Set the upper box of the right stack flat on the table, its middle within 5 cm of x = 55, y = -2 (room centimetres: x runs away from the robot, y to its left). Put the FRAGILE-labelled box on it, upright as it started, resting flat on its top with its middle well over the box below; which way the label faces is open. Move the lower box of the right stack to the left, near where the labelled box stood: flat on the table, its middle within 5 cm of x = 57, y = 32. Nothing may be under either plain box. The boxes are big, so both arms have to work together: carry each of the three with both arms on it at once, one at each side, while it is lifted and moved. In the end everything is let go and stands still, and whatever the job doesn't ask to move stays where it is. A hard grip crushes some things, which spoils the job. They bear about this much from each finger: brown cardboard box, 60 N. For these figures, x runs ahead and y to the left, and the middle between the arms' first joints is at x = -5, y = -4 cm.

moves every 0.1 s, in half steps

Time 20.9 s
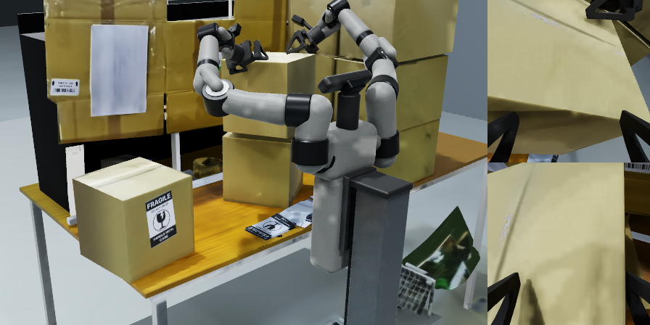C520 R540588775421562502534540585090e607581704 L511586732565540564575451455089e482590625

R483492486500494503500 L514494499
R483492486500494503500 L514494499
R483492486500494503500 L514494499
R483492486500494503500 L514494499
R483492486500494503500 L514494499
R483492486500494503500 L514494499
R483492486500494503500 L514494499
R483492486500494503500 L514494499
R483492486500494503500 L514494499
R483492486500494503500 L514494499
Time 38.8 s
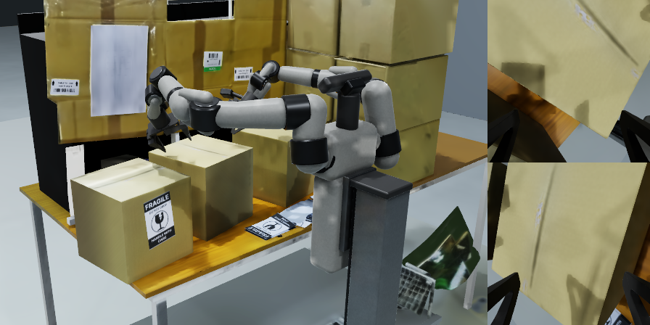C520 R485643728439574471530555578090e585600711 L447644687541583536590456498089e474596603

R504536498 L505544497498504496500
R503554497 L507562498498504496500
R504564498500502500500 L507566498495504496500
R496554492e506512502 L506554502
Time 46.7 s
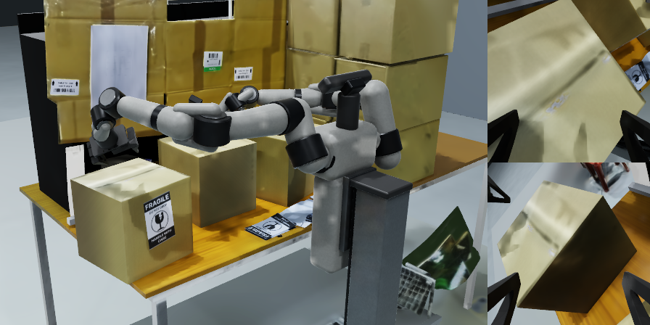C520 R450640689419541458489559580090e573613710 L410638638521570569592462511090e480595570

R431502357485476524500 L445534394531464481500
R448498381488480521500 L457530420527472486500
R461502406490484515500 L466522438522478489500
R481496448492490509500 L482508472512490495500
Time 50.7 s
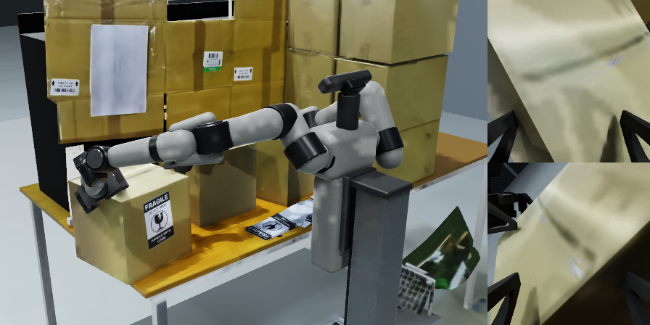C520 R435658665421529446471561574090e557630702 L405660625513556582583449522090e480599567

R500472484 L509470518504506498500
R495452491502492501500 L506452524
R491440492502488504500 L500436531
R485432506502482510500 L498438540504502501500
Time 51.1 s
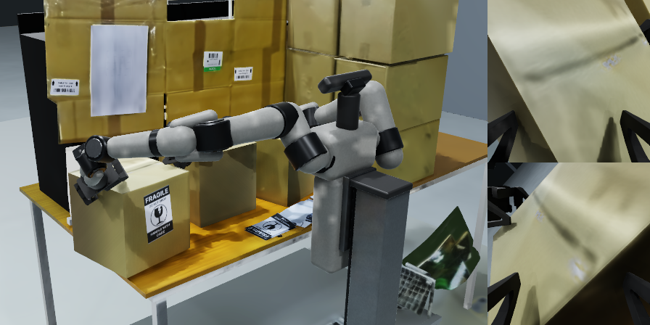C520 R434653668423531444470559574090e556626702 L405653627514556582583448521090e480598567

R488444511505478509500 L500450541
R496444505505478507500 L506450536
R500432497502482507500 L509440530503500500500
R500444484501486506500 L505452519
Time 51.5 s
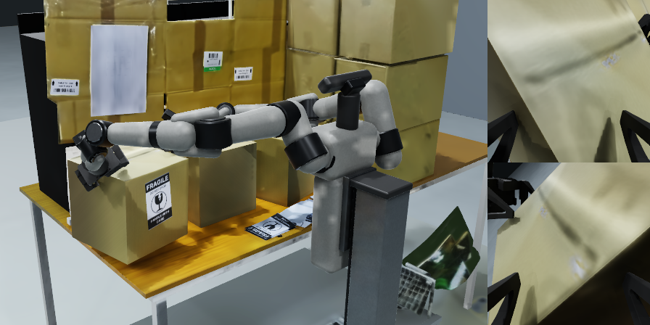C520 R433645673427530438461556573090e554619701 L405645631513556582582447523090e480596568

R498468477499492504500 L503472515
R499486473497494503500e494506498 L504490511
R499486473497494503500 L504492511
R499486473499494502500 L504492511
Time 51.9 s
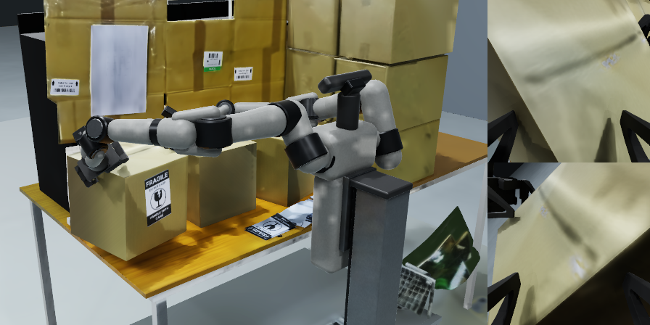C520 R433644673427530438460556573090e554619701 L405644632513556582582448523090e480596568

R499486473499494502500 L504492511
R499484476497494503500 L505492509
R499484476497494503500 L504492511
R499486476499494502500 L504492511
R499486476499494502500 L504492511
R499484476497494503500 L504492511
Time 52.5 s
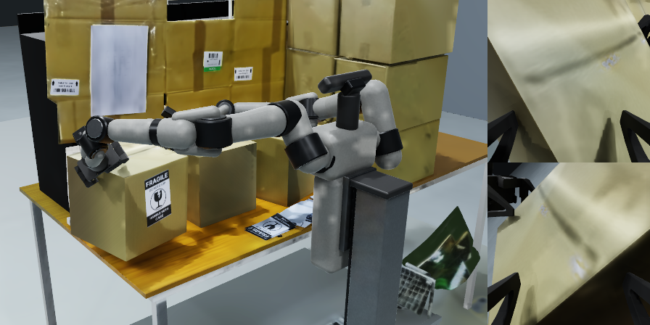C520 R433644673428530438461556573090e554618701 L405644632513556582582448523090e480596568

R499484476497494503500 L504492511
R499484476497494503500 L505492512
R503460484499488504500 L511466515
R506436492502484504500 L517442520
R511394499503480505500 L528398523507502501500
R518370500503478505500 L533374522509500502500
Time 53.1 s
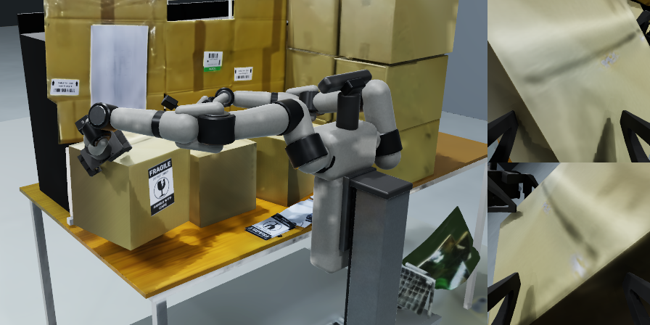C520 R436633676433531433455555570090e554611700 L408633633513556582581446524090e483592566

R528360495502480504500 L542362519513500503500
R532364490502484501500 L546362517515502504500
R540368489502488501500e510446490 L553366518516502506500
R542366493500492503500e514450493 L556364523519502508500
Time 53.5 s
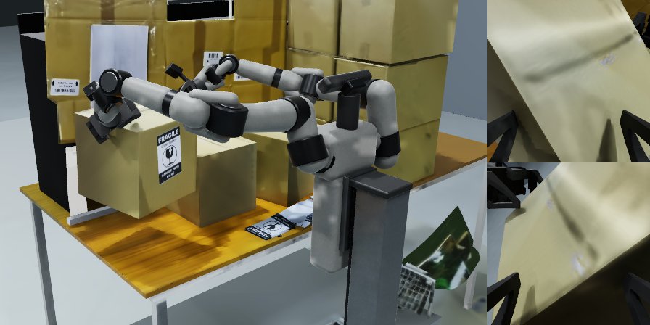C520 R442608679438533429450554568090e555598697 L415609634509550586582447522090e489586562

R548372498499496504500 L561368530522504508500
R553378502500498503500 L564370535522504508500
R562386523500504503500 L572386557522508508500
R569396539497510503500 L578398575521512507500
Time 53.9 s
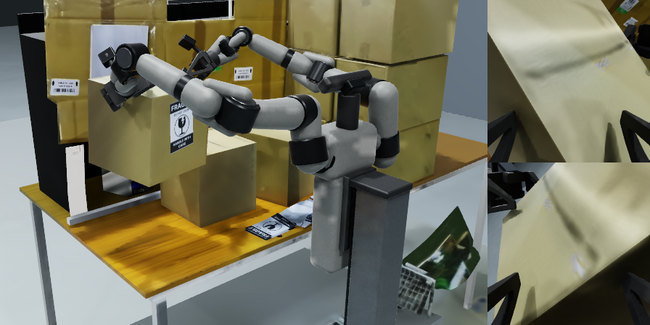C520 R453588685435533431453554570090e562589698 L425588641506540591585449516090e494582560

R571428561499516502500e558486530 L580430600519518503500
R570452579499518502500 L579456618516522500500
R568474587496520502500 L573478628511522499500
R564488592496522502500 L572486632510522498500e442530545
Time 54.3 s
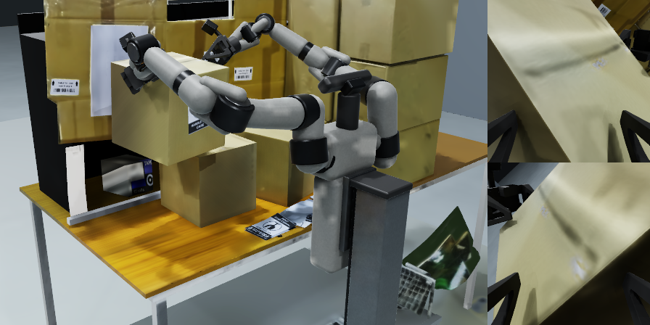C520 R467580704425533443465554577090e574588704 L437581662514533593586450505090e489584564

R560494591497524500500 L568488634510522498500e433540559
R557494588496524502500 L561506631508524494500
R552494582498522506500 L551528630505522491500
R551492586498524509500 L554512633506520492500
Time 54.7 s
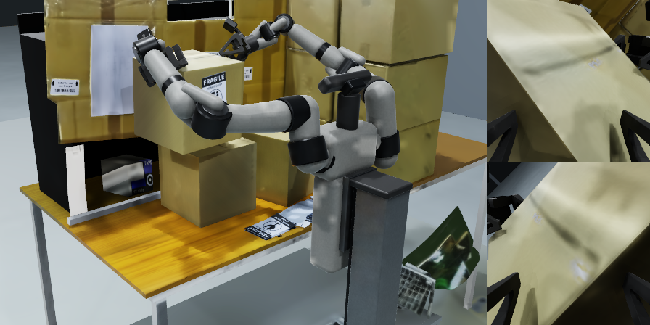C520 R478581725414532459481555581090e586590708 L445582686525529592585448494090e478591578

R549500585496524507500 L555504628508518496500
R546506585498522506500e540524518 L556504630507518498500
R538516576496518505500e529528519 L551510615504514498500
R530524564496516505500 L548516602503512500500
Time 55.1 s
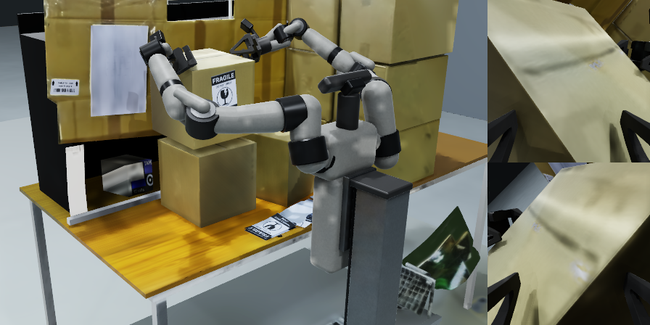C520 R488584744408529475495556583090e594594711 L452586708532527591584447487090e472596595

R517526545497510503500 L538520576502510501500e491526568
R507524529497504503500 L527526559499510502500e494524557
R497524510496500505500 L518530538498508499500
R493524499496498505500 L515534526498506499500
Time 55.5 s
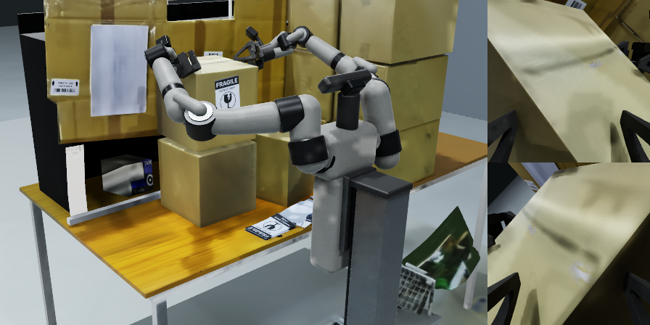C520 R490592753406529481500557582090e597597713 L454592718533529590584448485090e471600604

R492520491497496503500 L516530516498506499500
R492518488 L517528511500506500500
R505506497 L508514499501506498500
R515502504 L500508487501506498500
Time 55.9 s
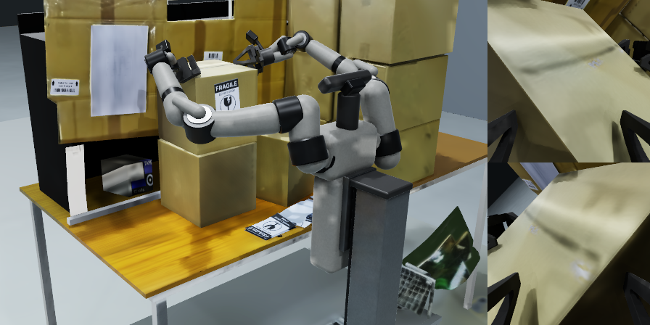C520 R490594753406527480499556583090e598599714 L453595718534529589585449484090e471602604

R523496514499498502500 L488502480
R531500523 L478504477
R526502522e507508504 L476504482
R517502517e505508504 L478506489
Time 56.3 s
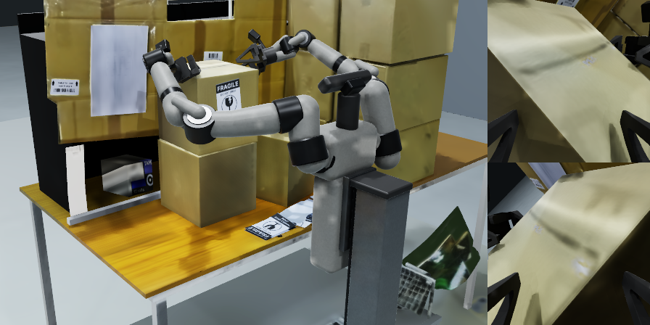C520 R492592753406525477495557582090e598599714 L454594716538528588583449480090e471602603

R510508516 L481510495496496502500
R510512516501506496500 L481510495496496502500
R511510515500506497500 L481508495497494500500
R511510515500506497500 L484506494
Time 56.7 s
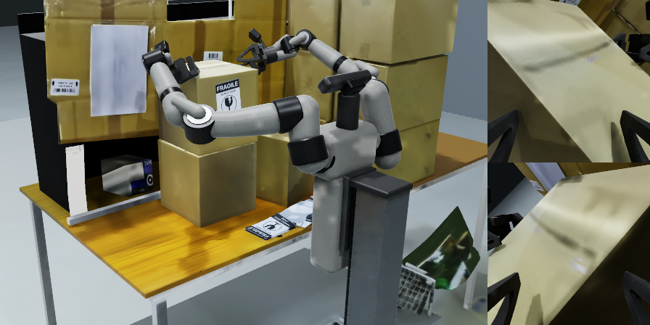C520 R492593754406525478496557582090e599600714 L453595716538529588584449481090e471602603

R510506510 L487506497
R506502508 L493504499
R503502505 L493502499
R502502504 L496502499
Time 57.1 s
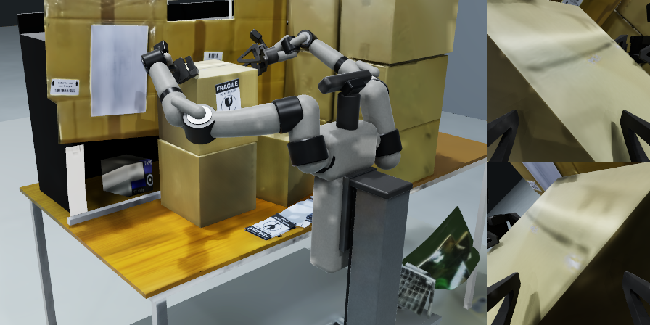C520 R493593755406526479497557582090e599600714 L452595715537529588584449482090e471602603

hold
hold
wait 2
R500476500 L501480498502500504500
R500450500500504503500 L501458498504498508500
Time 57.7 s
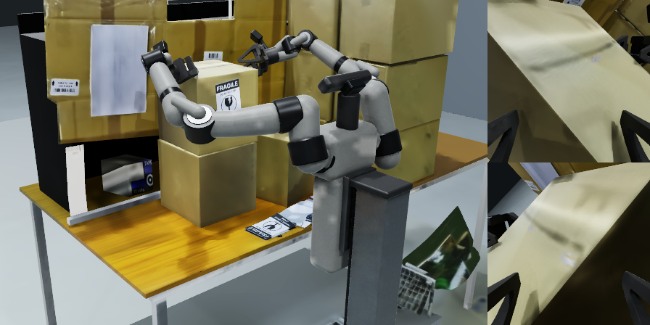C520 R494593757406527480499558581090e598599714 L452594715536529589584449482090e471601603

R498412499502506504500 L500424497507496514500
R495384491502506507500 L503398497512496517500
R507438498498510493500 L561428499502512533500
R521514507490514474500 L619470500489528548500
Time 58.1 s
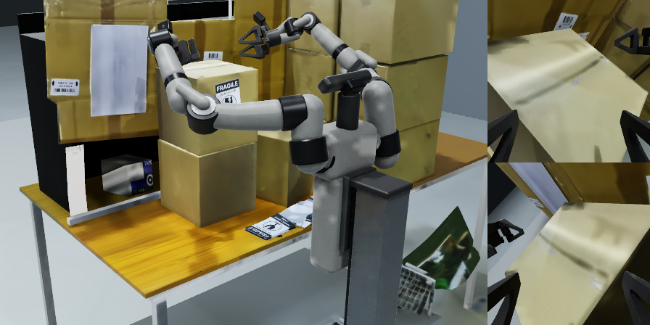C520 R496579757405529487506559581090e594591710 L457580714532533589592466480090e473594603

R528564526486518467500 L656502500482536553500
R526572534489520470500 L650504494485534553500e512476505
R528564536492522475500 L645518491485532553500e512480507
R531558541494526479500 L643526494486532551500
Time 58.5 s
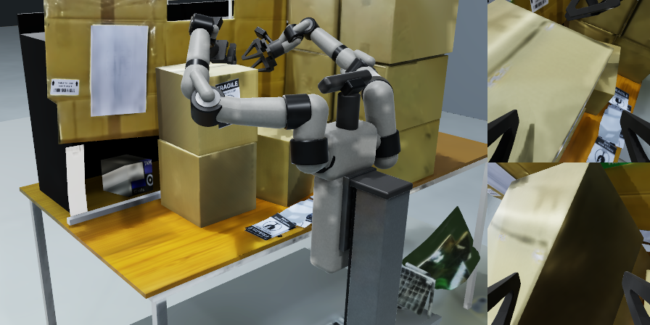C520 R501595764412548497531562572090e594590710 L486583714535555576592497461090e476589604

R539562553496528483500 L644542495486532551500
R550564568497532487500 L639552495488530549500
R552570575501532493500 L625572505490528549500
R554584579504530493500 L611588517492526550500
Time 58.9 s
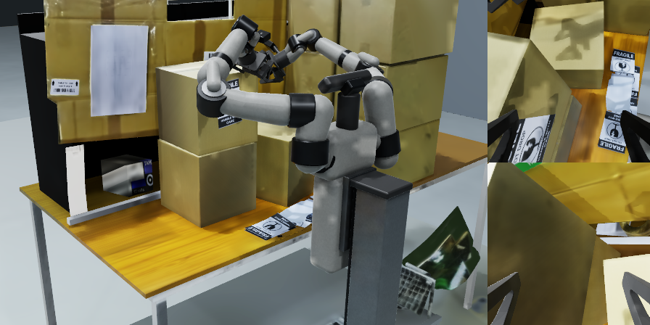C520 R510609777418555515551559563090e599592710 L511596714526572564579523443090e479586609

R553588583509530495500 L588606531496522549500
R552586587515530497500 L572614542500518547500
R553582580519522495500 L553622549504512542500
R556580577522518492500 L544624550504510539500
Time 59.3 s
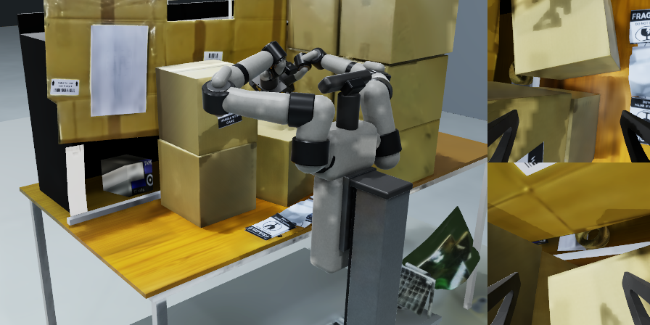C520 R521626794425555536564550558090e606598712 L522620723506578563562546436090e482589621

R557572566521508494500 L530628548506510536500
R559566554518502491500 L520634548506508536500
R564558545510496490500 L499626551509504533500
R563550537506490492500 L493618552510504529500
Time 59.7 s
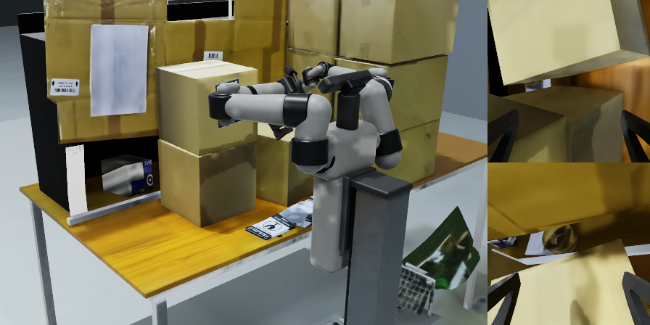C520 R532639805428556542567539563090e609602713 L523646732489574567545564437090e485598633

R555538525502490494500 L493590543509506523500
R543526514499492494500 L494572529506504518500
R516508506 L502532517504504508500e503528515
Re505508504 L505510507e498516506
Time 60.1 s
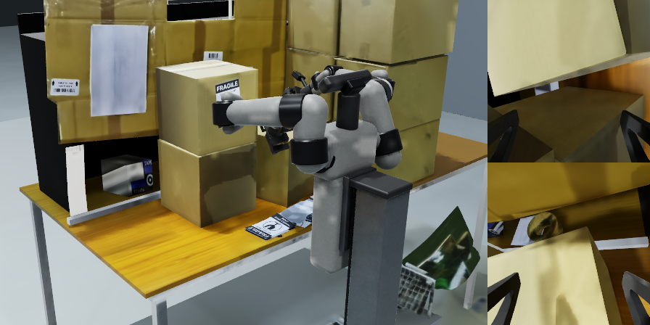C520 R540644808429558540566536565090e610603713 L522658738483569570536570439090e487604639

R497498497e506508502 L503504500
R495502496
L504500498
hold
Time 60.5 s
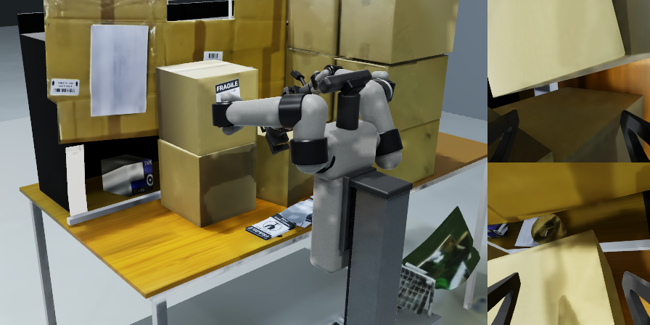C520 R539643808428557539565537566090e610604713 L522658738483570570536570439090e487605639

hold
hold
hold
R501522493497498500500 L498516496
R503546490494496501500 L495530493
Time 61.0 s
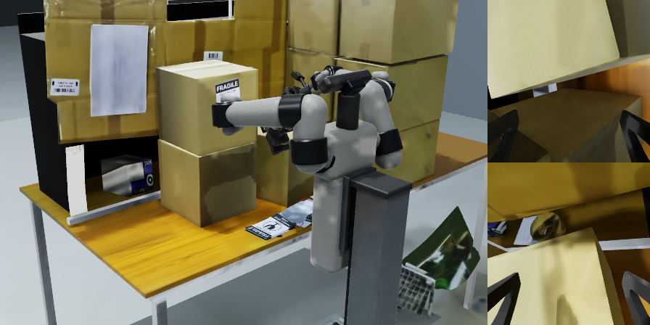C520 R539646807428558538565537566090e611605713 L522659737483570570537570439090e487606639

R505562491490496500500 L497548495498498499500
R504564495490496500500 L500556497
R499548492490494500500 L502550507497502497500
R490538481488492498500 L510538516497504495500
